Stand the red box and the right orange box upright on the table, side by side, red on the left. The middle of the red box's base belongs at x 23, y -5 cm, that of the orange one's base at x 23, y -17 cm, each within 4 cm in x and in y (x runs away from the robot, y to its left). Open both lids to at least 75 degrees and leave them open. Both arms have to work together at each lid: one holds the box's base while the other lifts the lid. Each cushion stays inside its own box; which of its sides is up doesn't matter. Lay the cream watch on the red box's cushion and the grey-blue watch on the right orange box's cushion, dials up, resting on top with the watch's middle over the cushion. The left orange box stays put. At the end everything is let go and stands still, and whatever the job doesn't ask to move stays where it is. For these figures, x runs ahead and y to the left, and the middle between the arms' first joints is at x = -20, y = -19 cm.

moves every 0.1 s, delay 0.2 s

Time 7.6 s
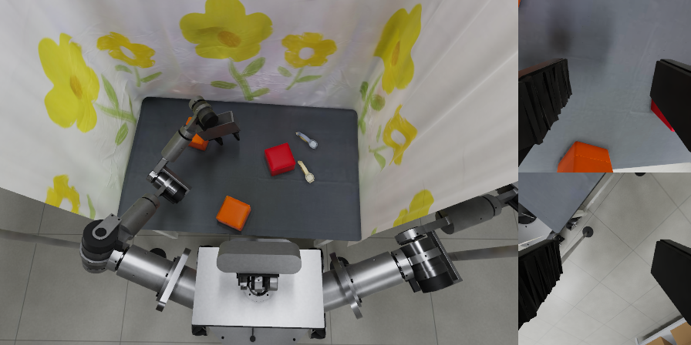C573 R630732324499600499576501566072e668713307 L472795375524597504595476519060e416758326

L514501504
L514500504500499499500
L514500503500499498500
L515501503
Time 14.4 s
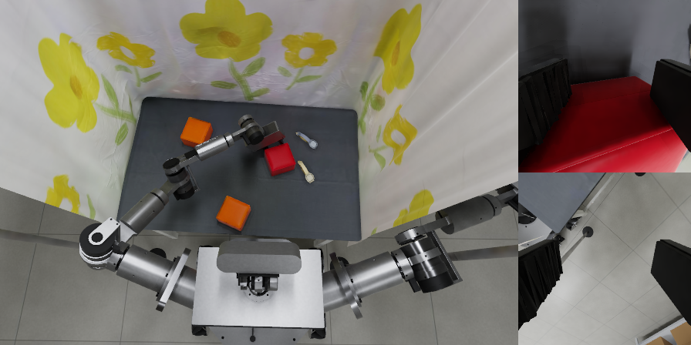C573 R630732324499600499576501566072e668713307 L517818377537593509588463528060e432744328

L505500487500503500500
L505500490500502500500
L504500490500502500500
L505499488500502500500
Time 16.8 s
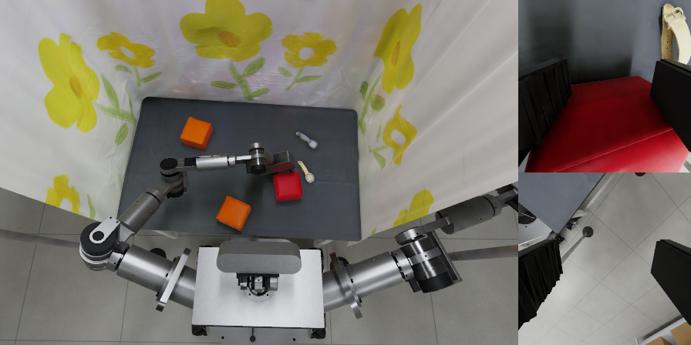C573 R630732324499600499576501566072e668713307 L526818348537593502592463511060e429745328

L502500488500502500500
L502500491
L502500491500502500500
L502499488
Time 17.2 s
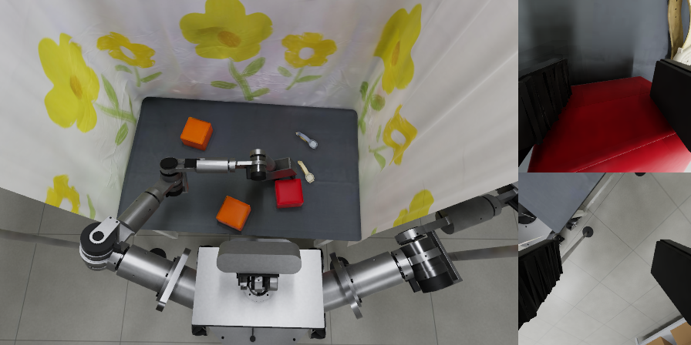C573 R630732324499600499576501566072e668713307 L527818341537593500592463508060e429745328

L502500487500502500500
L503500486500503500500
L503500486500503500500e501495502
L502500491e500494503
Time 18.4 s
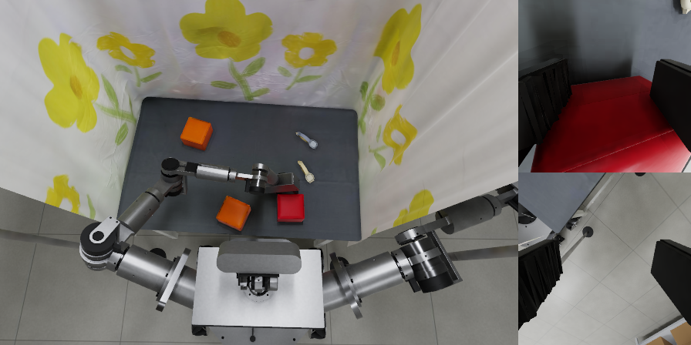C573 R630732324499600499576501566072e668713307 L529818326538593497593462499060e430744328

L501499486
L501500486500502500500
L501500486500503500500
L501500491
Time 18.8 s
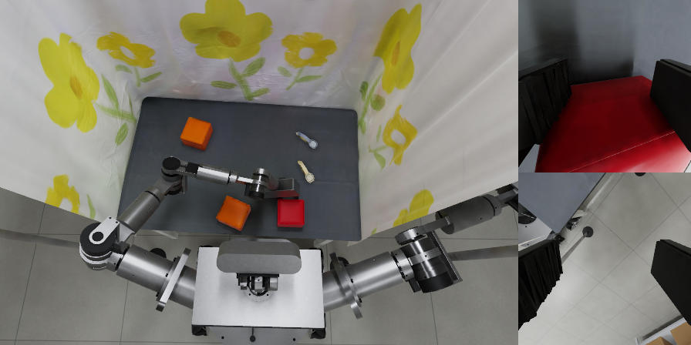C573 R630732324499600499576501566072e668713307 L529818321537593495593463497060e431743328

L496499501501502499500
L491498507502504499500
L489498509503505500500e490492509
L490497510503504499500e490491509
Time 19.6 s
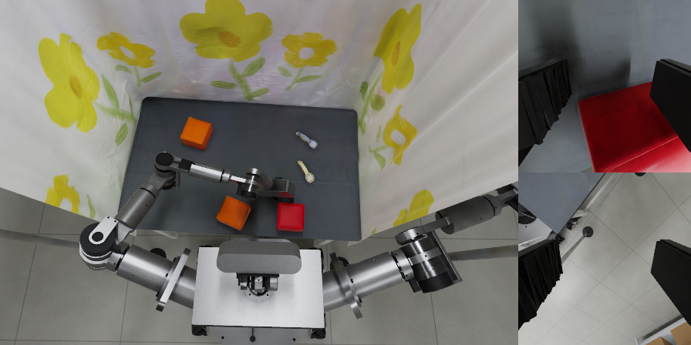C573 R630732324499600499576501566072e668713307 L524817323538592496591462485060e425741332

L490498504503505499500
L487498502504508499500
L486498502504508499500
L486498502504508499500
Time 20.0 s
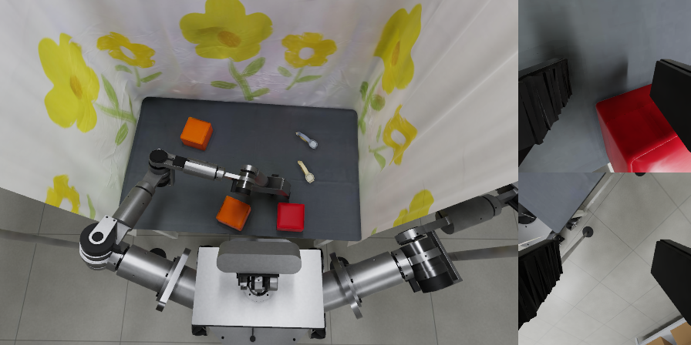C573 R630732324499600499576501566072e668713307 L520816325539592496589462476060e420740334

L492500501502505500500
L492500500502504500500
L488498499504507499500
L486498498504508499500
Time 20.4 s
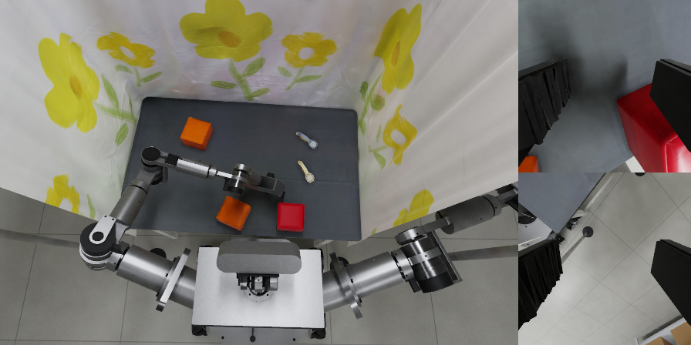C573 R630732324499600499576501566072e668713307 L515815326539592497586462465060e415740335

L486499499504508499500e483505500
L492500499503504499500e490506498
L492500497503505499500
L489499496504509499500
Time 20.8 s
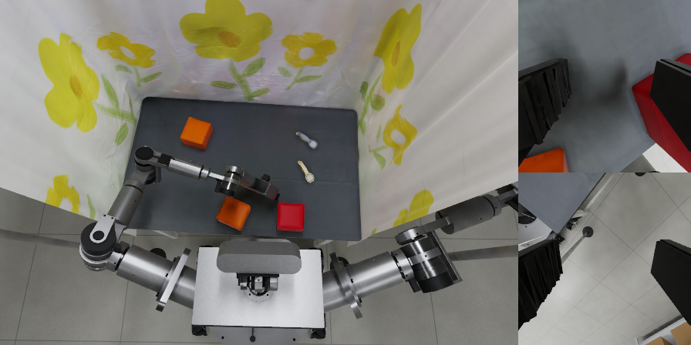C573 R630732324499600499576501566072e668713307 L510815325540591498581463454060e409740336

L486499496505510499500
L490499497504507499500
L493499494505509499500
L492499490507513498500
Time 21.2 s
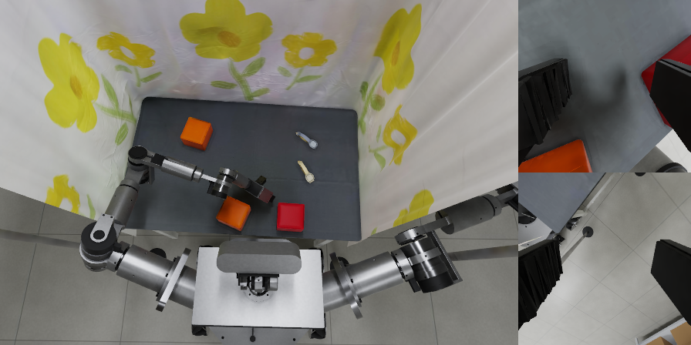C573 R630732324499600499576501566072e668713307 L506815324542591498574465442060e404740336

L494500494504509499500
L497500494505510499500e494506497
L498499490508514498500e494508496
L500500486508516498500
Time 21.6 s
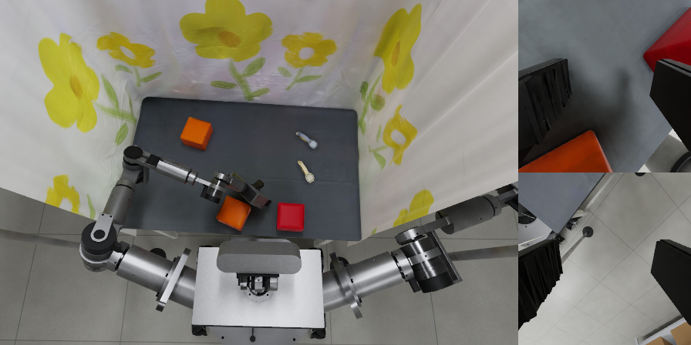C573 R630732324499600499576501566072e668713307 L503814321544590499562469429060e401741337

L501500487508517498500
L502500487508515498500
L503500489507512498500e500508496
L503501490505510498500e500509496
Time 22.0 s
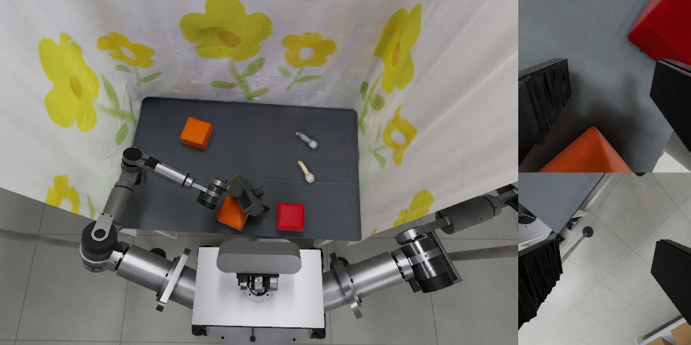C573 R630732324499600499576501566072e668713307 L503815316547589499543476413060e399742336

L504500490504509498500
L503500491505509499500
L502500492504508499500
L502500493503507499500
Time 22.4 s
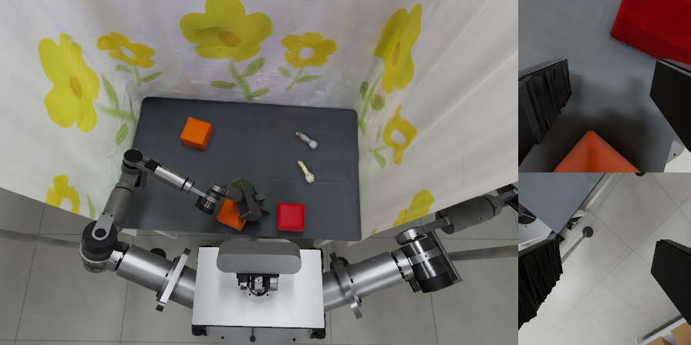C573 R630732324499600499576501566072e668713307 L504815312549587499528483405060e399744335

L502500494504506499500e501508496
L502500494504506499500e501509495
L503500493502506499500
L502500495502505500500
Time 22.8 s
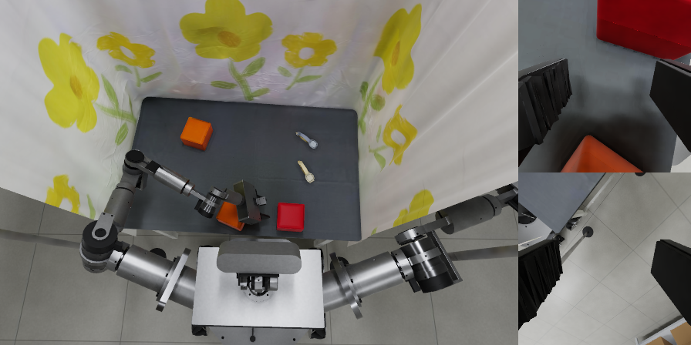C573 R630732324499600499576501566072e668713307 L505815309550586499517489402060e400745335

L501500496503504500500
L501500496503504499500e500507496
L501500497501503499500e499508496
L501500497501503500500
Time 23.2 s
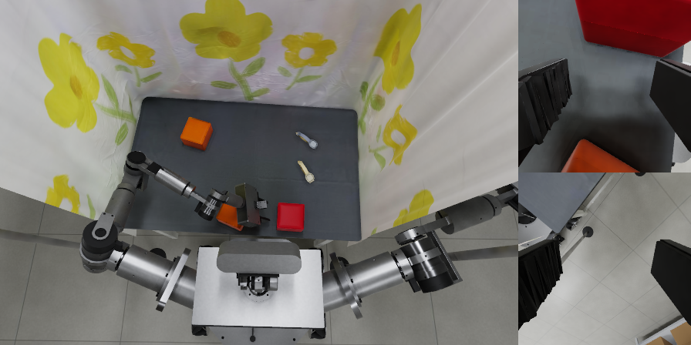C573 R630732324499600499576501566072e668713307 L506815307551586498509492401060e401745334

L501500497502503500500
L502500496501503499500
L501500497501503500500
L500500498501502500500e499507496
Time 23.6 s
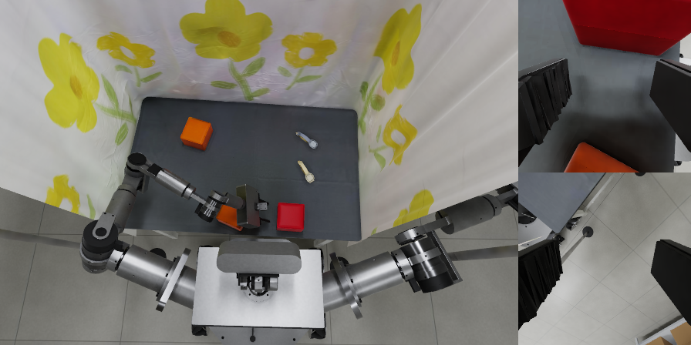C573 R630732324499600499576501566072e668713307 L506815306551586498505494400060e401747333

L501499498501502499500e498509495
L501499497501502499500
L500500497501502500500
L501500498501502500500
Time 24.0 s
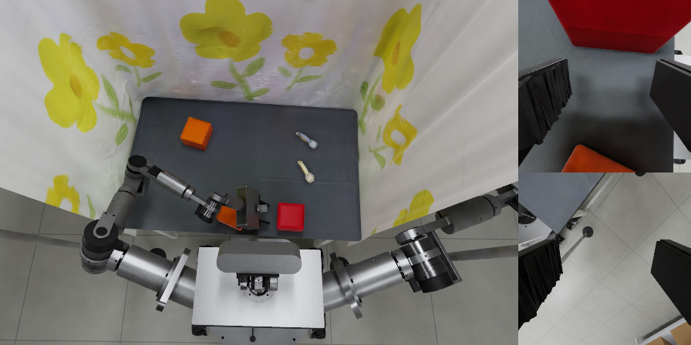C573 R630732324499600499576501566072e668713307 L507815304552585497501496400060e401749332

L501500498502503500500
L501500498502503500500
L501500498e498508495
L501500497501502499500e498509494
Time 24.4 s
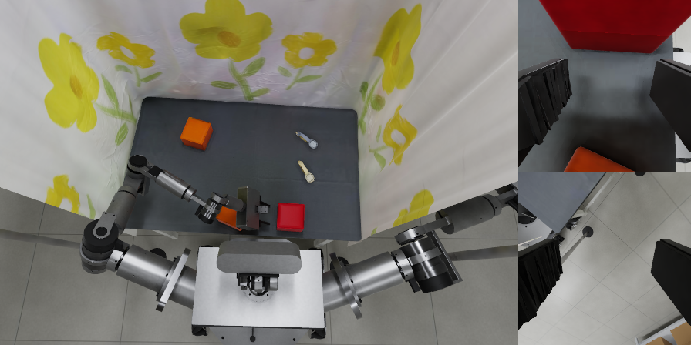C573 R630732324499600499576501566072e668713307 L507815304552585497497498400060e401749332

L500500497
hold
hold
hold
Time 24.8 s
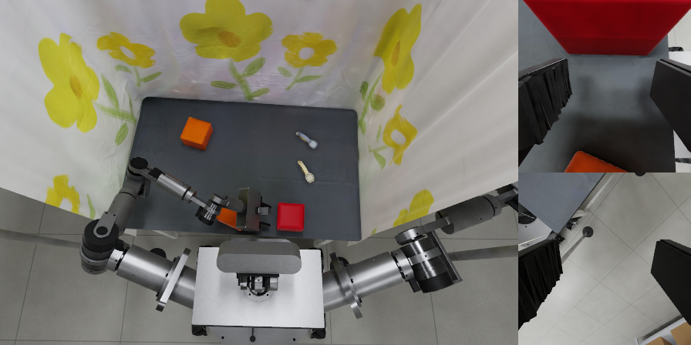C573 R630732324499600499576501566072e668713307 L508815303553585497495500400060e401751331

hold
L506497500500501499500
L511494501500501498500
L512493502500500497500
L513493501500500497500
L510495501500500498500
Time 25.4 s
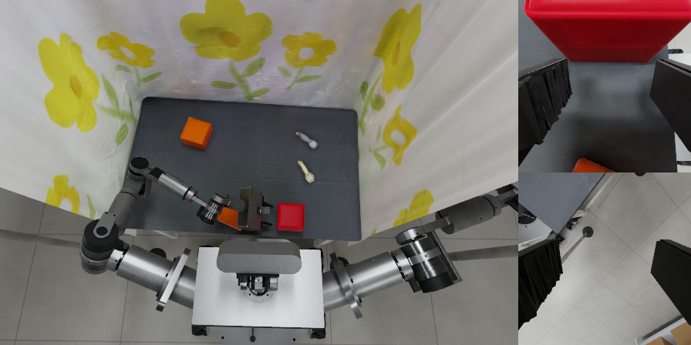C573 R630732324499600499576501566072e668713307 L510814303554584496494500400060e402751331

L512497500500500497500e502511493
L513500498500500496500e501515489
L514500496499500495500
L514501497499500495500
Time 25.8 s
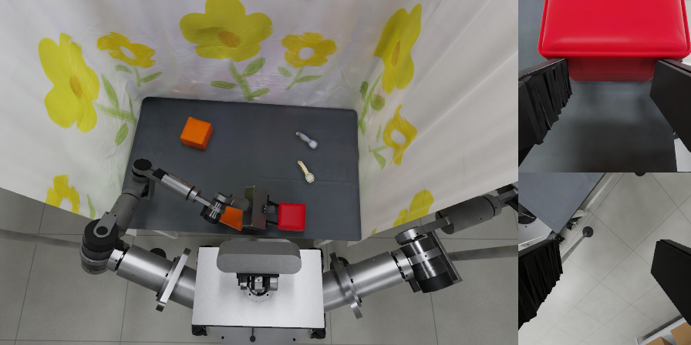C573 R630732324499600499576501566072e668713307 L516811303558581496493500400060e404752330

L509501498500500497500
L509501498500500497500
L513500498500500496500
L513501497500500496500
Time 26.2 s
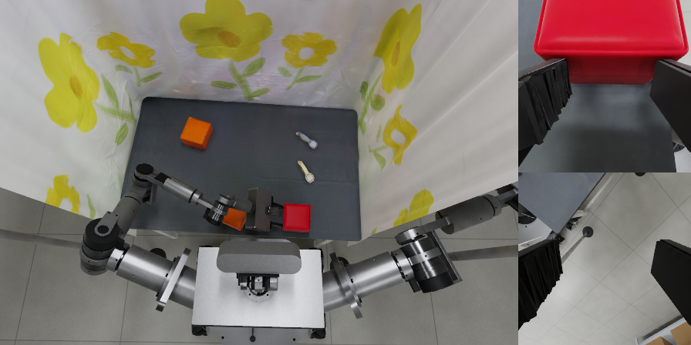C573 R630732324499600499576501566072e668713307 L521812302563577496493500400060e405756327

L513501497499500496500e503512489
L510501498499500497500e503511490
L510501498499499497500
L511500498500499497500
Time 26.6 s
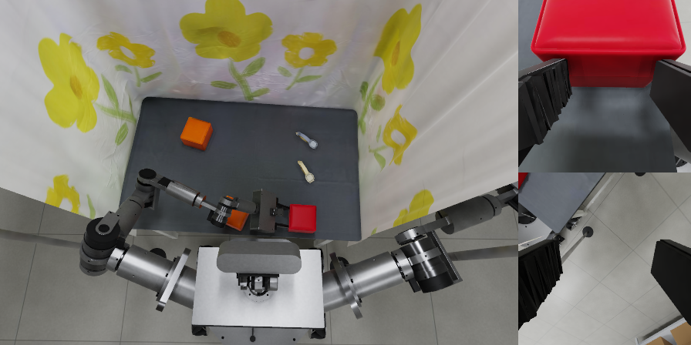C573 R630732324499600499576501566072e668713307 L526812301568574495493500400060e406760324

L510500497500500497500
L510501498500500497500
L509501498500500497500
L508500498
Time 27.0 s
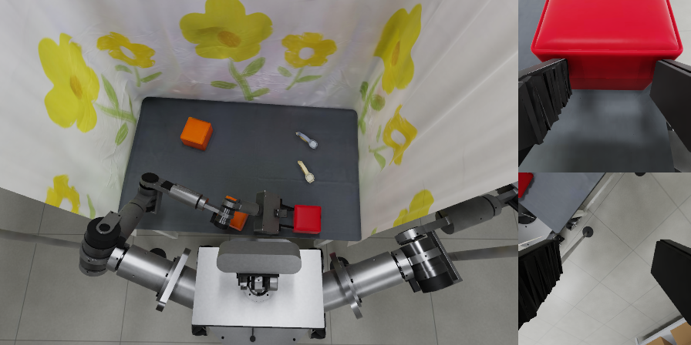C573 R630732324499600499576501566072e668713307 L531812300571570495493500400060e408762321

L506501499500500498500
L505500499
L505501499499500498500
L506500499
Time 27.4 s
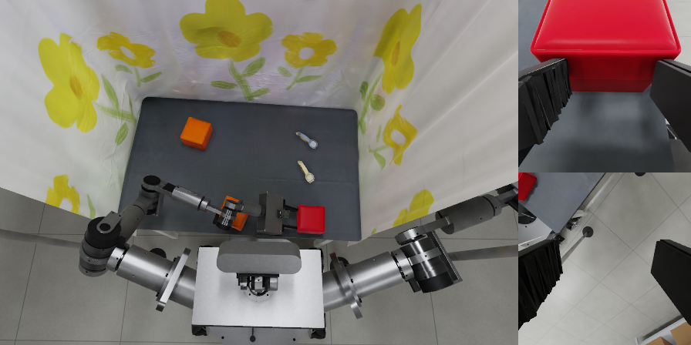C573 R630732324499600499576501566072e668713307 L534812299574568495493500400060e409764320

L504501499
L504500499500500498500
L504500499
L503501499
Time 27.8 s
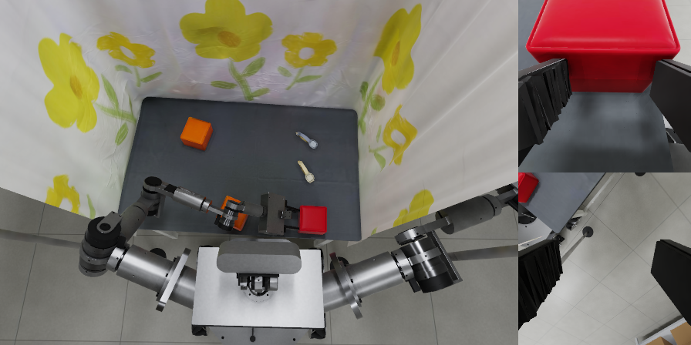C573 R630732324499600499576501566072e668713307 L536812299575566495493500400060e410765319

L503500500
L503500500500500499500
L503500499
L502500499
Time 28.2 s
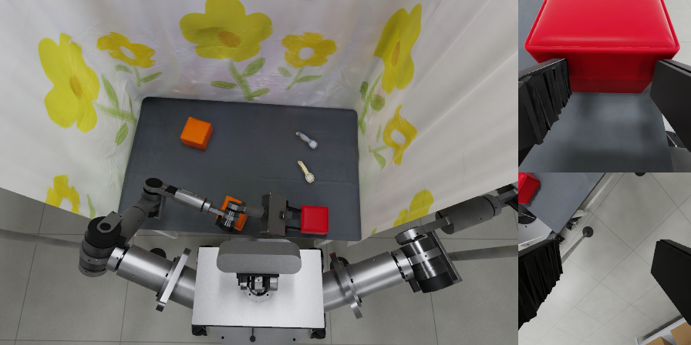C573 R630732324499600499576501566072e668713307 L538812298576565495493499400060e410765318

L502500500500500499500
L503500500
L502500500
L502500500500500499500
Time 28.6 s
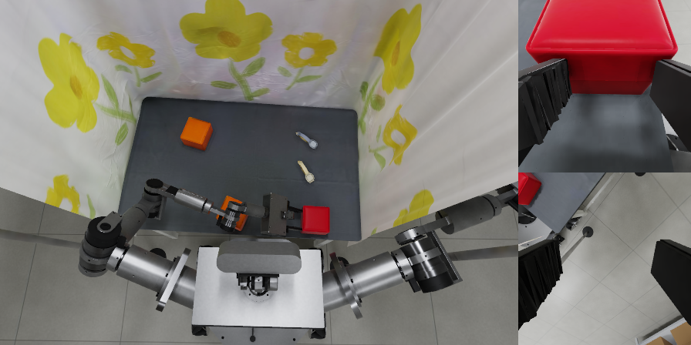C573 R630732324499600499576501566072e668713307 L539812298577564495493500400060e411766317

L502500499
L502501499
L503500500500499499500
L503500500
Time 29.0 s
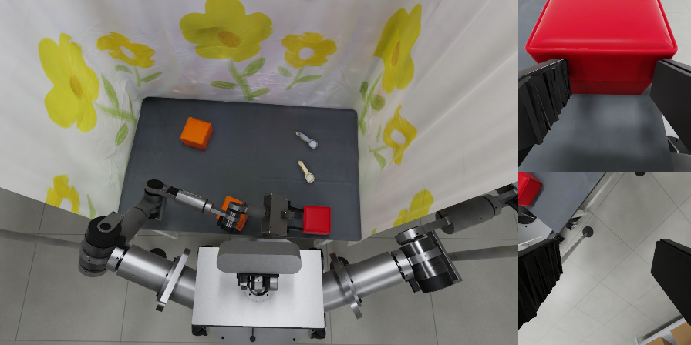C573 R630732324499600499576501566072e668713307 L540812298577563495493500400060e411766317

hold
hold
hold
hold
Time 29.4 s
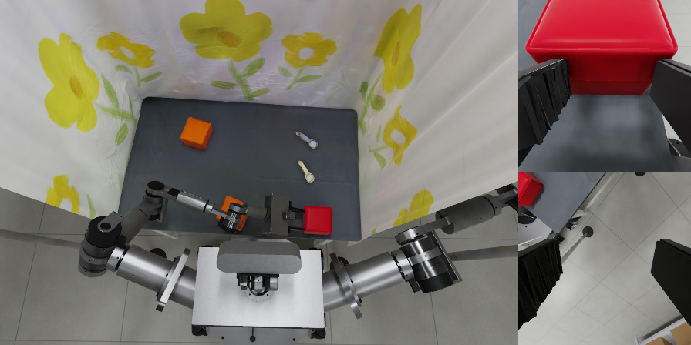C573 R630732324499600499576501566072e668713307 L541812298578563495494500400060e411767316

hold
R500502501499500500500e500501499
R501509505495502501500e502504497
R504520509490504502500e503509494
R510532511485506501500e505513491
R519546511481509500500e506515487
R532560506479511497500e508516483
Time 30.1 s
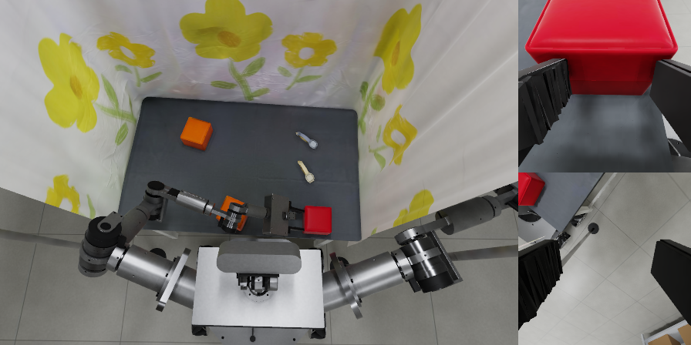C573 R632738327497599489578509562072e669715305 L541812298578563495494500400060e411767316

R547571496477512493500e509515480
R563578479475512489500e509514478
R577577457473510486500e509512475
R587566436472508484500e509509475
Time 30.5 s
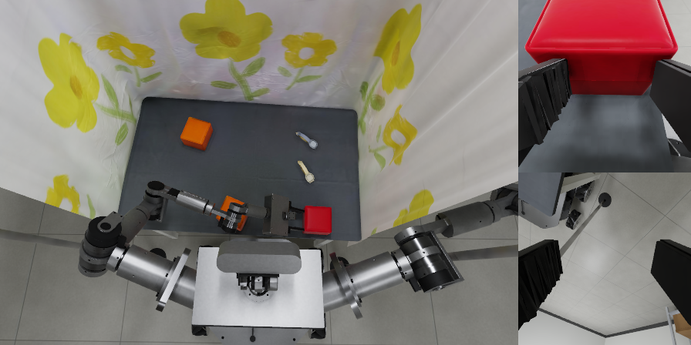C573 R648765328498591459587522544072e672721298 L541812298578563495494500400060e411767316

R591550418471505483500e508507475
R590530409470503483500e507504477
R582509408471501485500e506502479
R566493419475500488500e505500482
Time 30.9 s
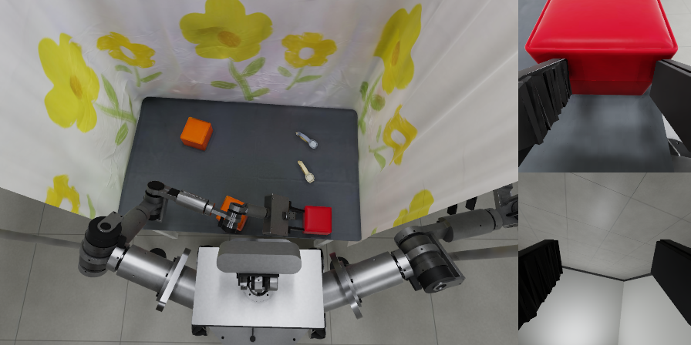C573 R685791298511565425595515527072e675725287 L541812298578563495494500400060e411767316

R548487438481500491500e504499487
R526489466489500496500e502500493
R509495487496500499500e500500498
R501500498
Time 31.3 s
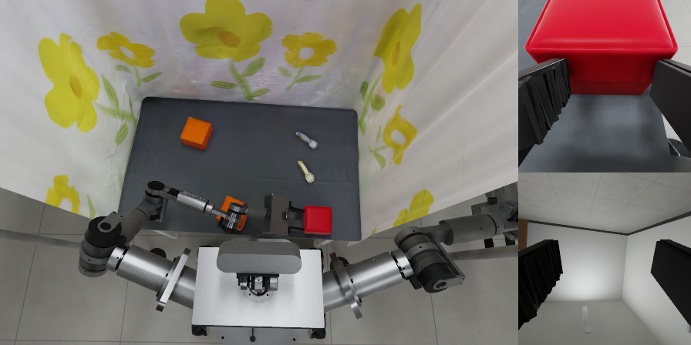C573 R710789267519534408597509523072e677725280 L541812298578563495494500400060e411767316

hold
hold
hold
hold
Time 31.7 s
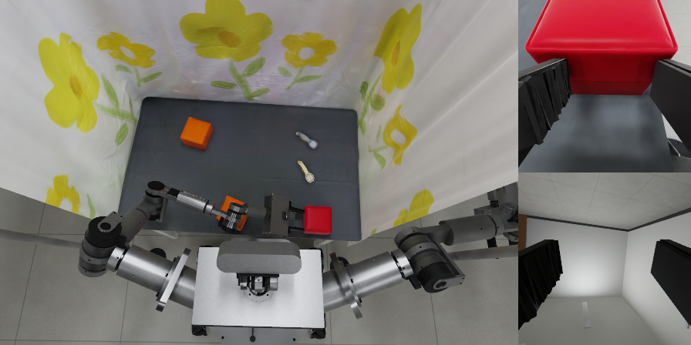C573 R711788265519533407597509523072e677725280 L541812298578563495494500400060e411767316

R501503500500499501500e500501500
R502511500501496503500e499500501
R503523501503493507500e499500501
R503533502504491511500e499500502
R500542502505489514500e498500502
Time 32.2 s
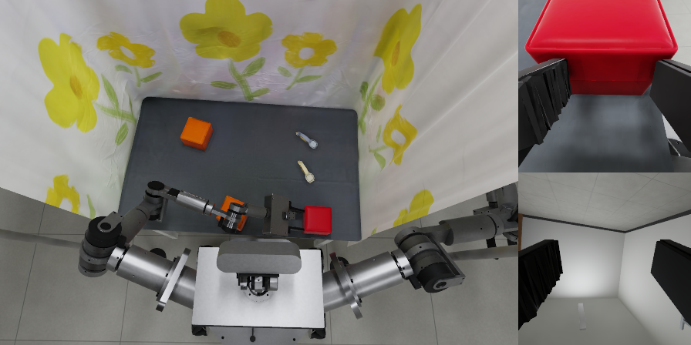C573 R712792265522535409595512527072e677725280 L541812298578563495494500400060e411767316

R495546502506488515500e498499502
R491550501506488516500e498498503
R487552499507488517500e498498503
R481550498508489518500e499497502
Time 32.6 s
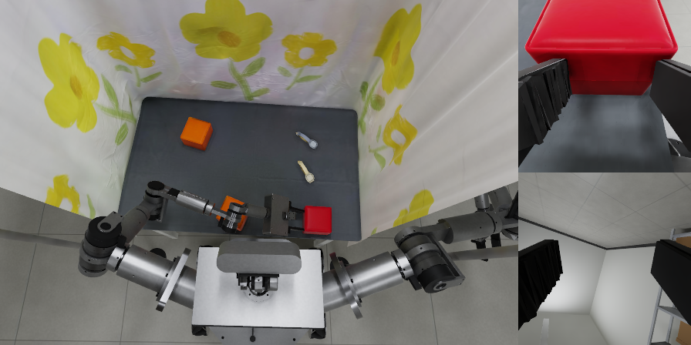C573 R712811266528548417585528545072e677725281 L541812298578563495494500400060e411767316

R478546498508490517500e498497503
R476542496507492515500e498497505
R477536495507494513500e498498505
R478528496506495511500e499497503
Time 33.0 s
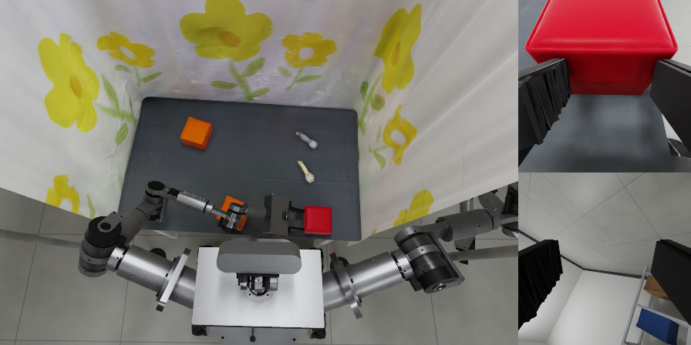C573 R704833266526566429567541562072e676724282 L541812298578563495494500400060e411767316

R481521495505496509500e499498503
R486515498504498506500e499498503
R493508499502499503500e499499502
R497503500e500500500
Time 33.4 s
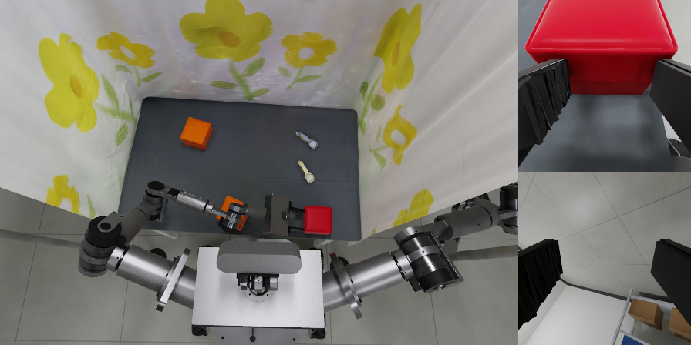C573 R694845265519576437555544570072e675723283 L541812298578563495494500400060e412767316

hold
hold
hold
hold
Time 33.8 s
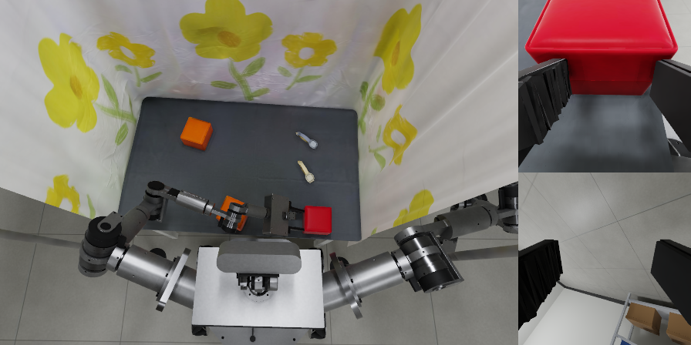C573 R693846265518577439554544571072e675723284 L541812298578563495494500400060e412767316

R499501497500498501500e500499500
R497506489500495503500e501498499
R495510478500491505500e501497498
R490512467500487508500e501496497
R482512459500485511500e501495497
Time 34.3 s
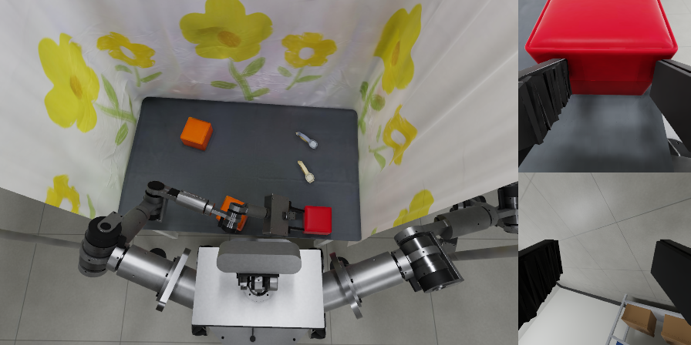C573 R692848262519578440549545575072e675722284 L541812298578563495494500400060e411767316

R475508451499485514500e501495498
R469503448499486515500e501495498
R464498447499488516500e501495498
R462493451499491516500e501495499
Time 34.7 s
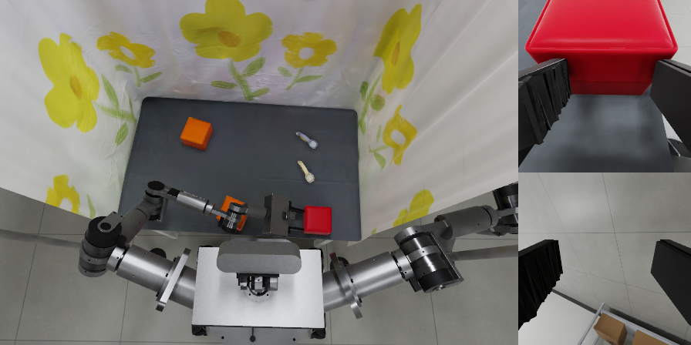C573 R683853244517582445521551583072e676720283 L541812298578563495494500400060e411767316

R465489456499494513500e501495500
R472489466499496510500e500497500
R482492480500498507500e500498500
R493497493e500499500
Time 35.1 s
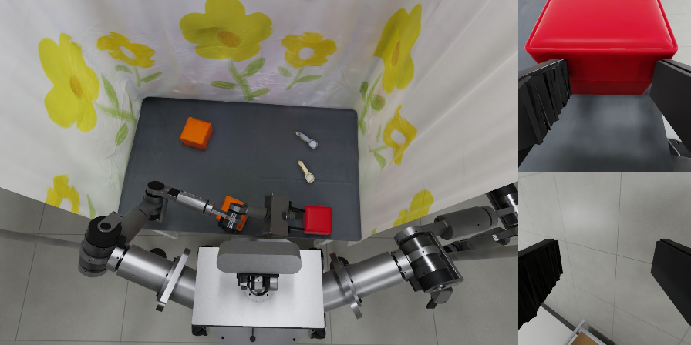C573 R667850225505584447499553585072e676718282 L541812298578563495494500400060e411767316

hold
hold
hold
hold
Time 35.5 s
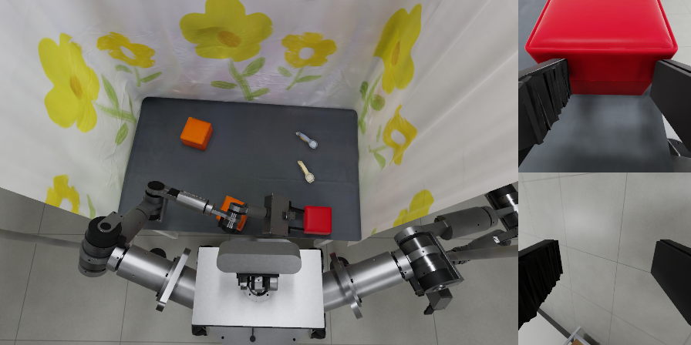C573 R663849221502585447496553585072e676718282 L541812298578563495494500400060e411767316

R497501499e500501500
R487502495502501503500e500504499
R473504489503502506500e500507498
R460503483504503509500e499511497
R446500480505505513500e499513496
R433493476505506516500e498516495
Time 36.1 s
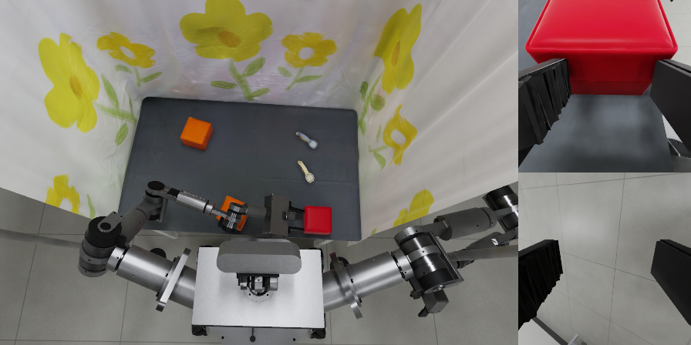C573 R655850219496587450495549587072e676720281 L541812298578563495494500400060e411767316

R423485477505509518500e497517495
R415473477503511521500e496519496
R414462479501513522500e496518496
R416452484500514523500e496518496
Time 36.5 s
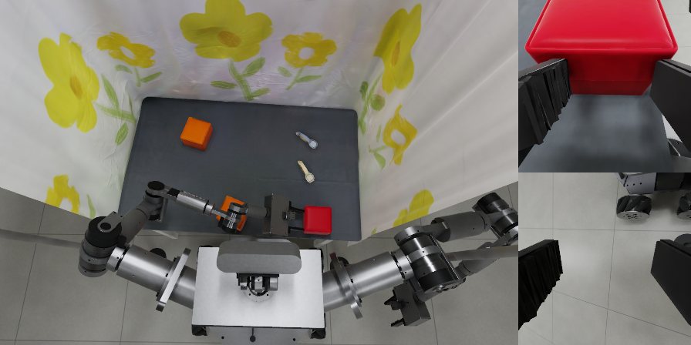C573 R625846210468586460494540591072e675727279 L541812298578563495494500400060e411767316

R422444489497515523500e495517497
R432440494496514522500e495516498
R443441500496514519500e495514498
R456446500495512516500e496512497
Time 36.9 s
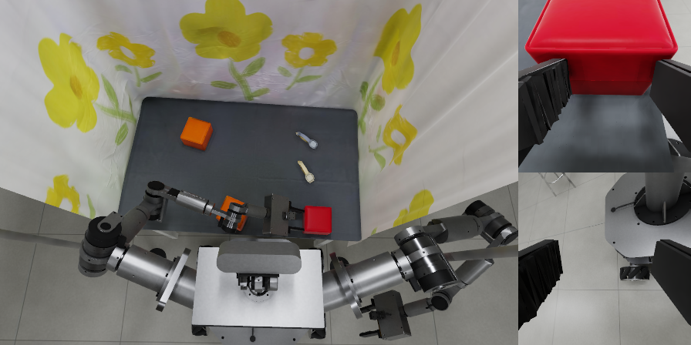C573 R585821206430566473502540592072e673735278 L541812298578563495494500400060e411767316

R471460501496509511500e497509498
R484477501497505506500e498505499
R494492500498501503500e499502500
hold
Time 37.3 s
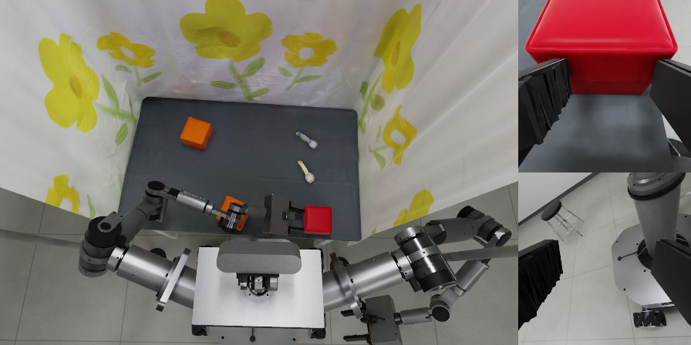C573 R571803207416551481507546589072e671739277 L541812298578563495494500400060e411767316

hold
hold
hold
R499503504502502500500e500501498
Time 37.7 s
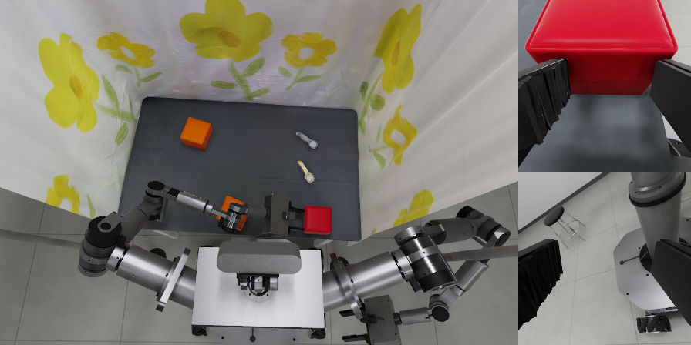C573 R570802207415549481507547588072e671740277 L541812298578563495494500400060e411767316

R495510516505505501500e498506496
R490518531508509503500e495512496
R486524546511514504500e492518495
R484526559514517505500e489523493
R485523566517519506500e487525493
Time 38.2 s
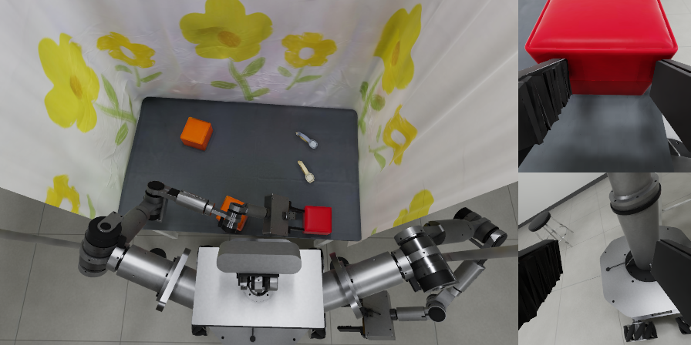C573 R568808217413548495516538591072e670743276 L541812298578563495494500400060e411767316

R488518570518520507500e485526492
R492511571518521508500e484525492
R496506567518520507500e483524493
R499500558516518507500e483521494
